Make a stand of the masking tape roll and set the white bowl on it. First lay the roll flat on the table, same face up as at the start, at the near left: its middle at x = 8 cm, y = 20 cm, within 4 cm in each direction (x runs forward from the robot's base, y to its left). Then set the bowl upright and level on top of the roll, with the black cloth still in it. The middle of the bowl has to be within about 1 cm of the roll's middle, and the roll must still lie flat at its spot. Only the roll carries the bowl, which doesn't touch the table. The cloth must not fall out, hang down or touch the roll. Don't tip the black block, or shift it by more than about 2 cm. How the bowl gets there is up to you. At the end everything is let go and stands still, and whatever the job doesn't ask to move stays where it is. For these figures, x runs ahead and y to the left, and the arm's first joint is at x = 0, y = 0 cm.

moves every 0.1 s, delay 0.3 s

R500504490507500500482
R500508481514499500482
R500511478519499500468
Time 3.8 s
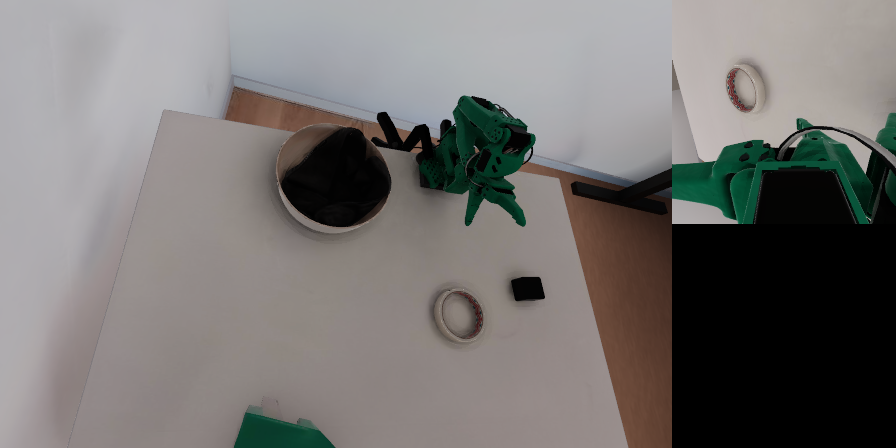C564 R591619302499581441502559581115

R501511477519498500479
R501512476519498500468
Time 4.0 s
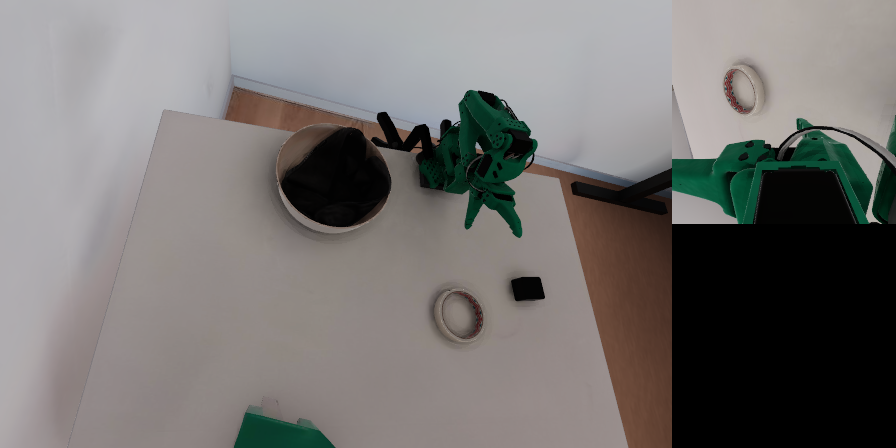C564 R591619300499583444502556583111

R500511476519499500478
R500507486511499500486
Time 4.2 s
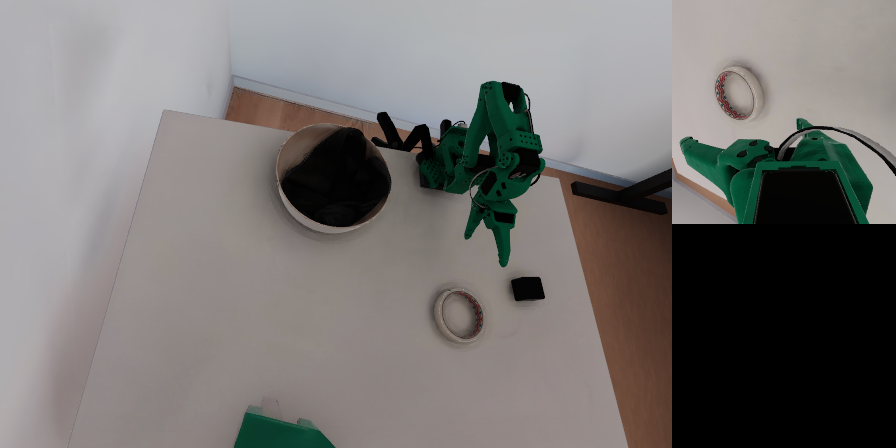C564 R591622294499591458503542591087

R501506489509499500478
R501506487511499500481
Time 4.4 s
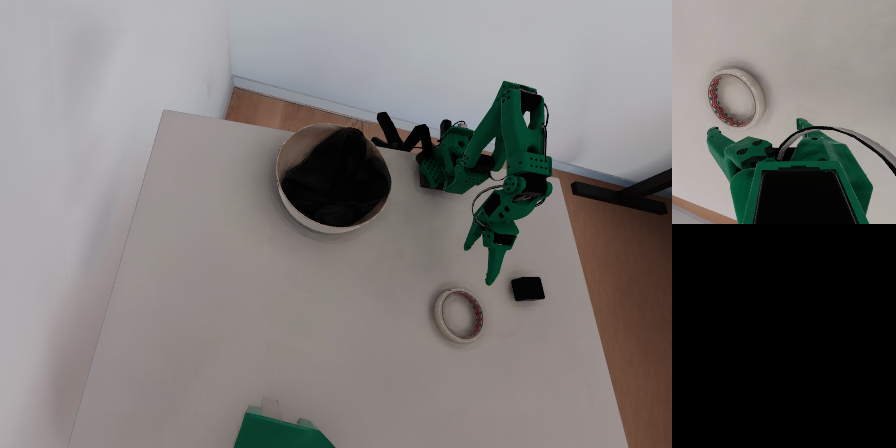C564 R591624289499595470503530595068

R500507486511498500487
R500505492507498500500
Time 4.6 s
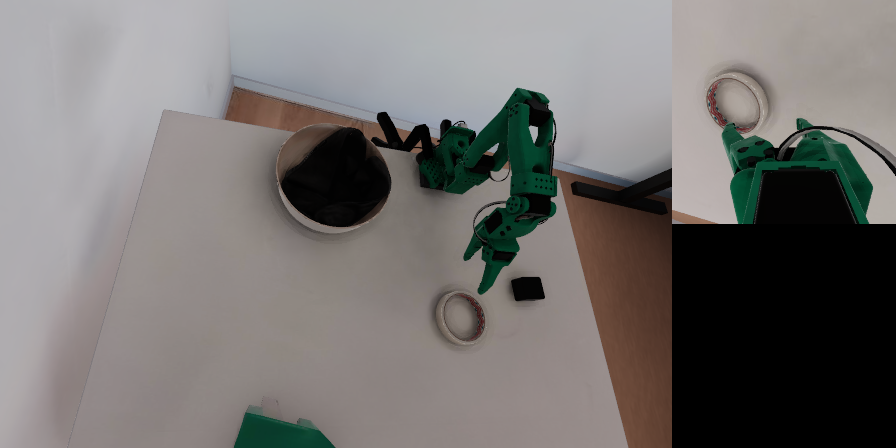C564 R591625285499597476503524597057

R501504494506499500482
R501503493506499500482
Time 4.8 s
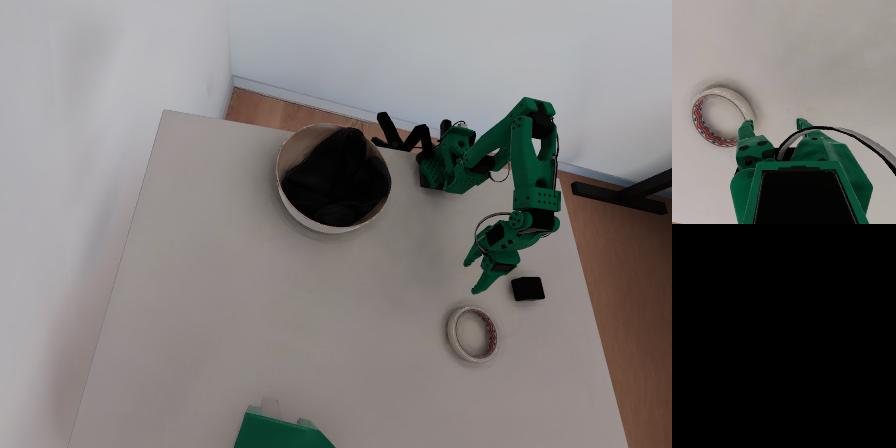C564 R591626283499599484503516599043

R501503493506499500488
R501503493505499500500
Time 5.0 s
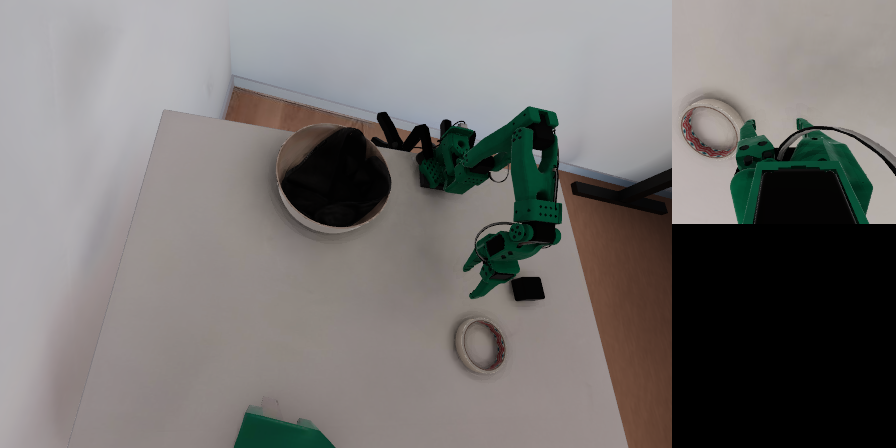C564 R591627281499599488503512599039

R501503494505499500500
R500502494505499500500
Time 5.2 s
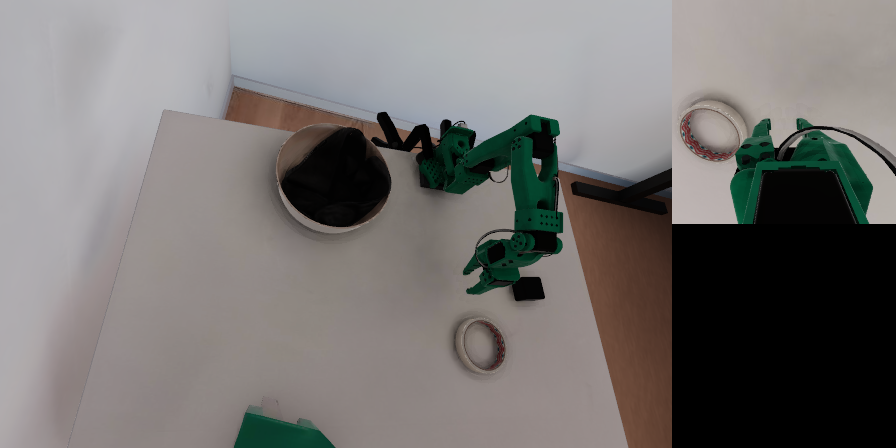C564 R591627279499600492503508600025

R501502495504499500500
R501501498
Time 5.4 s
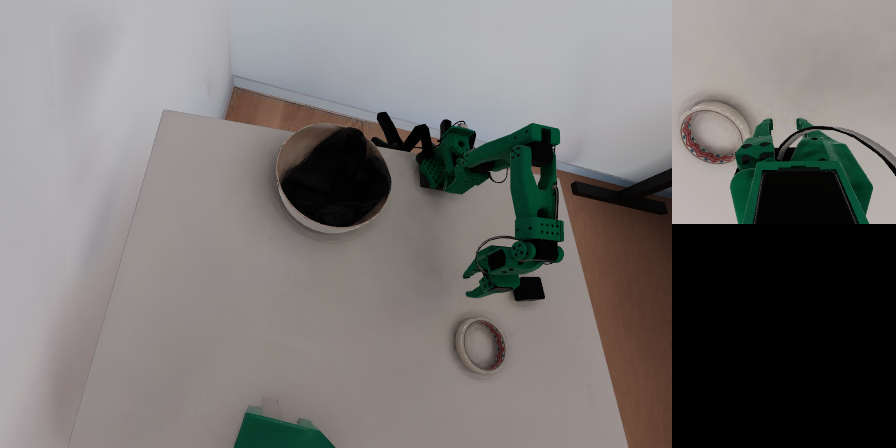C564 R591628278499600496503504600024

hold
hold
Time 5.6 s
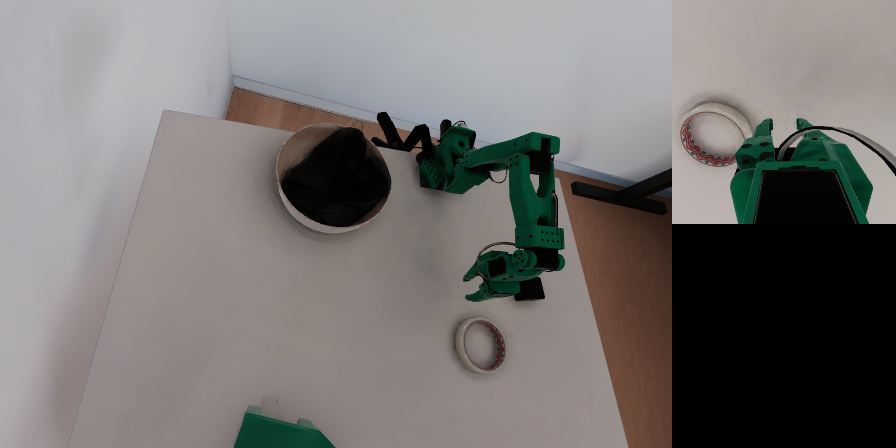C564 R591628277499600499503501600024

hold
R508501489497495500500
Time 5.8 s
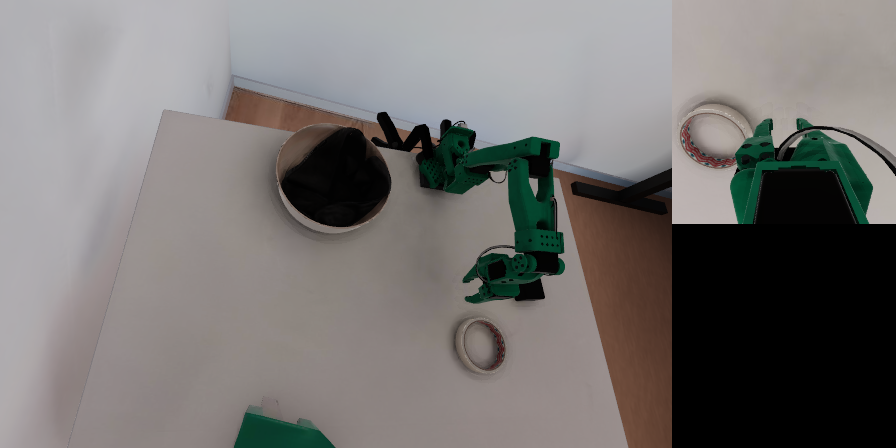C564 R591629276499600500503500600024

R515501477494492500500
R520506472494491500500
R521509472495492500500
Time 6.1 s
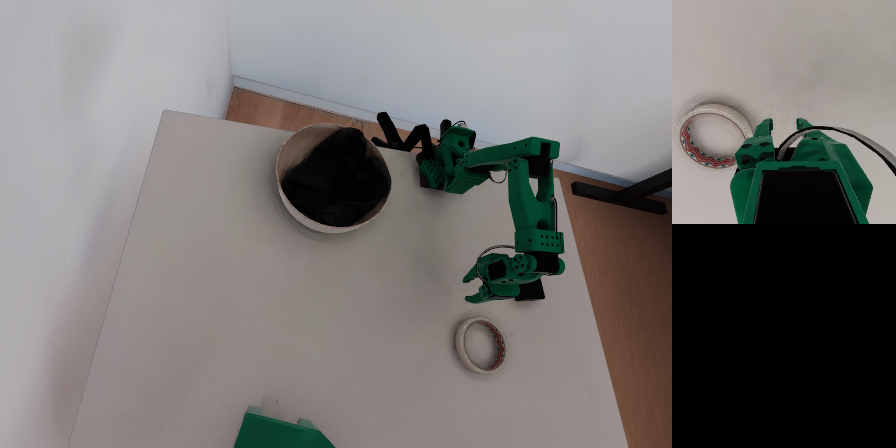C564 R591628275499600499503501600024

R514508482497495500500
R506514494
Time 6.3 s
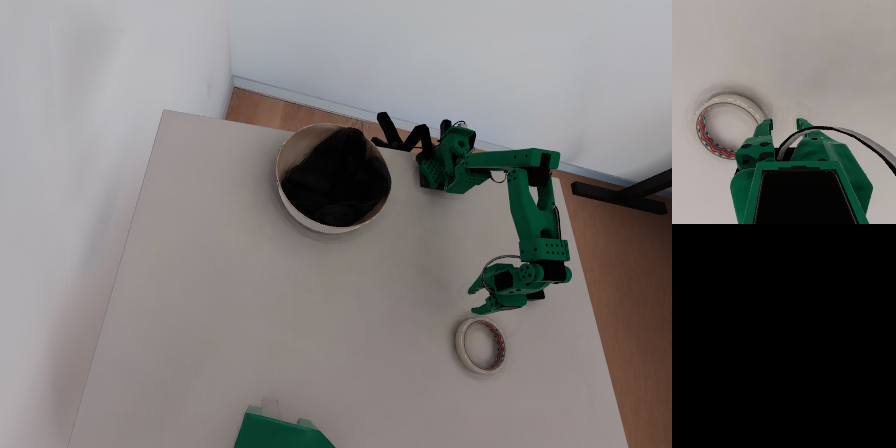C564 R594629270500600494498506600024

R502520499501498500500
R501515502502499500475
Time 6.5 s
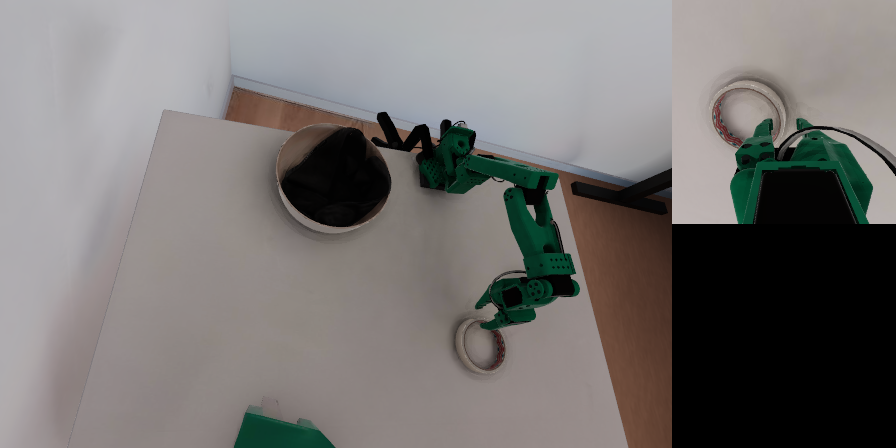C564 R597630265500600490493510599024

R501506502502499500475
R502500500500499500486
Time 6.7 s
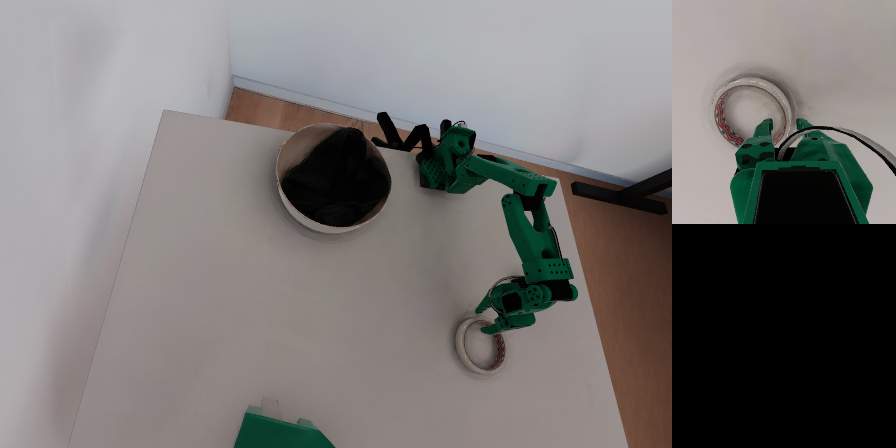C564 R598633264500599490493510599024

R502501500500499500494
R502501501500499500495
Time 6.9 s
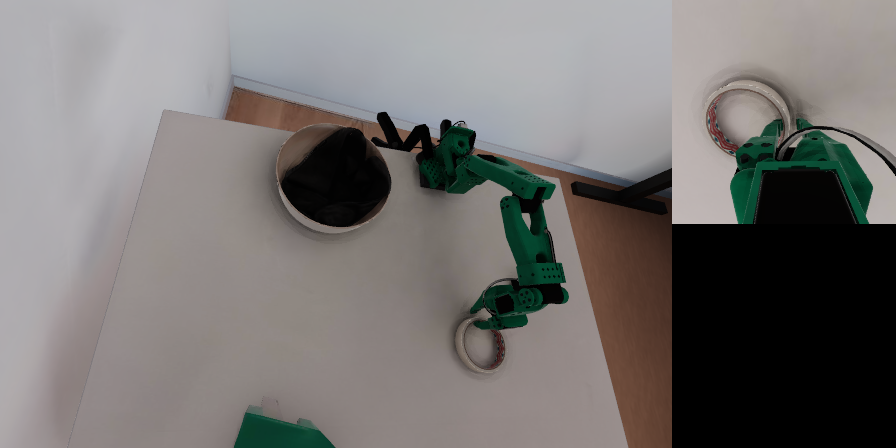C564 R598635264500600492493508599010

R501501501500499500495
R501488500499499500495
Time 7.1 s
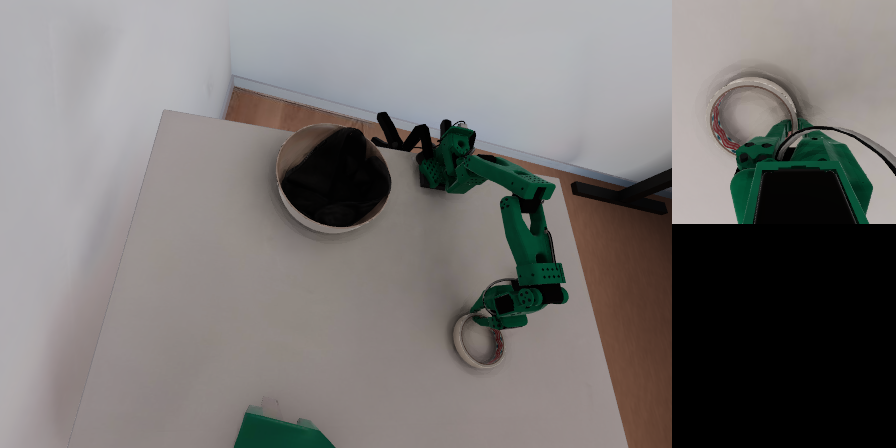C564 R598635264500600492493508599005

R501477500497499500495
R502471499496499500495
R501467497494499499495
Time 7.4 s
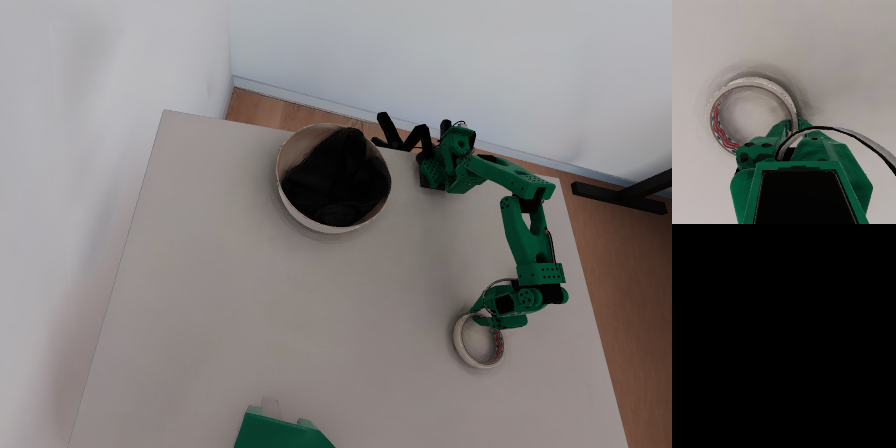C564 R598635264500600492493508599005

R500480497495500500495
R500491498497500500495
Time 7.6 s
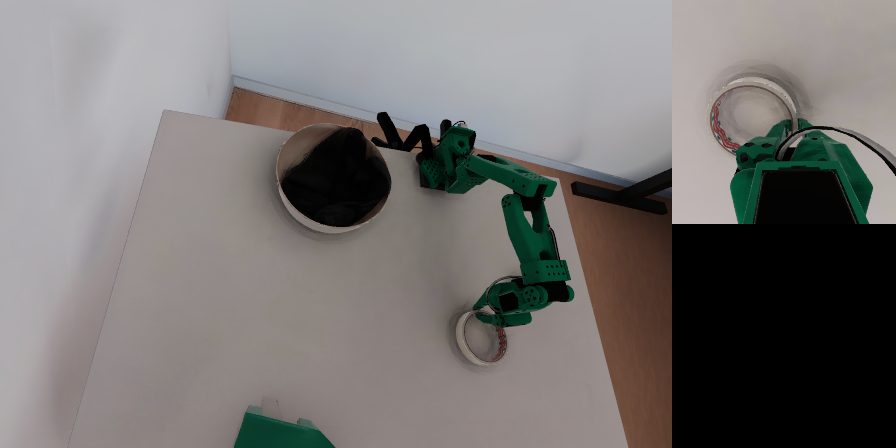C564 R598632265500600492492508599005

R501497499
R500497499
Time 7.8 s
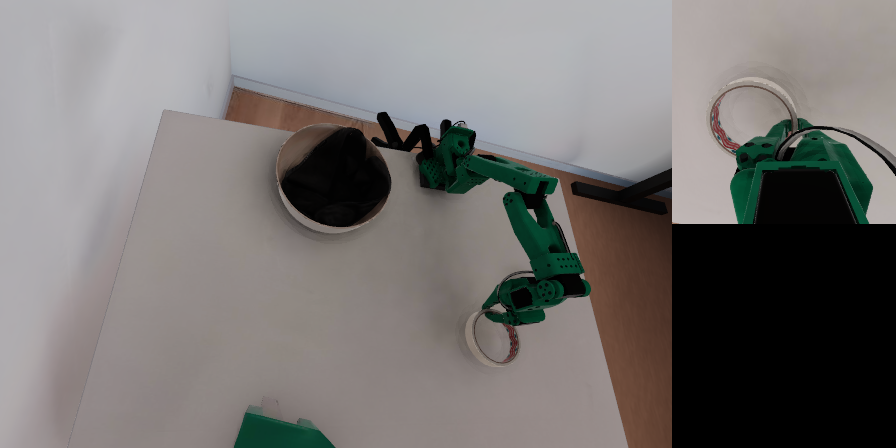C564 R598627265500600490492510599005

R500498499
hold
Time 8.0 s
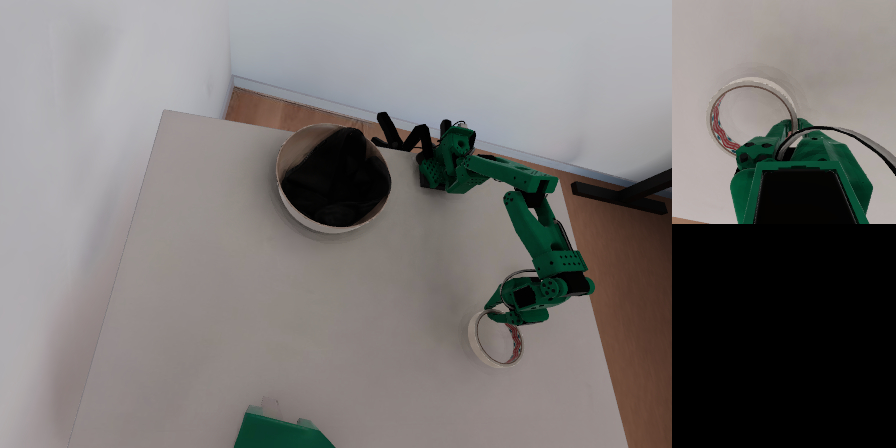C564 R598625264500599488492511599005

hold
R512500506500494500495
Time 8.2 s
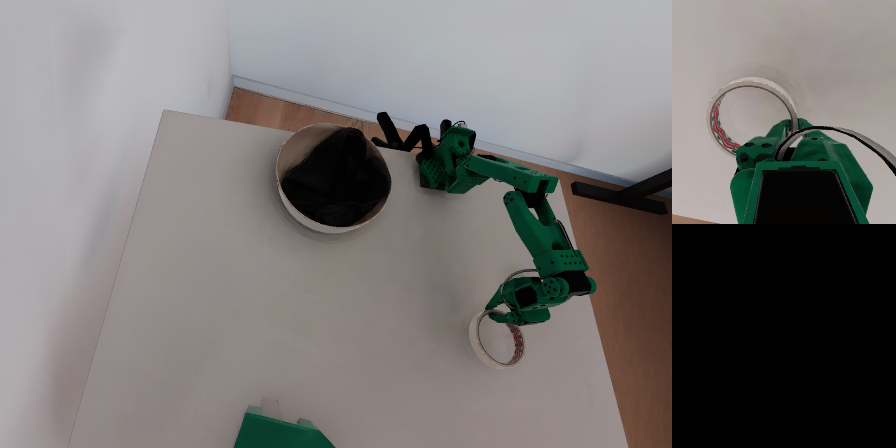C564 R598625264500599488492512599005

R525500512501489500495
R531500517501486500495
R530500519500486500495
